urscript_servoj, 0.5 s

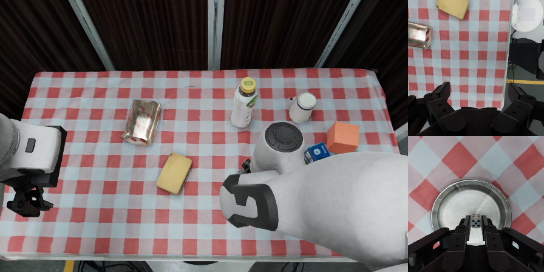R joints 15 8 -7 -157 1 163 7, 381 -200 45, -3 -2 -100, -70 -72 4, 17. L joints 0 -42 0 -155 0 112 44, 323 248 312, -1 0 -100, -100 -1 1, 85. Camera 172 -54 886, 39 1 -92, 0 -100 -1
servoj([0.2591, 0.1404, -0.1148, -2.7390, 0.0131, 2.8460, 0.1193]) # right
rq_move(205) # right
servoj([-0.0044, -0.7261, -0.0012, -2.6972, 0.0033, 1.9623, 0.7706]) # left
rq_move(0) # left

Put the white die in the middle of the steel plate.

servoj([0.2433, 0.1888, -0.0719, -2.7506, 0.0689, 2.9388, 0.0971]) # right
rq_move(255) # right
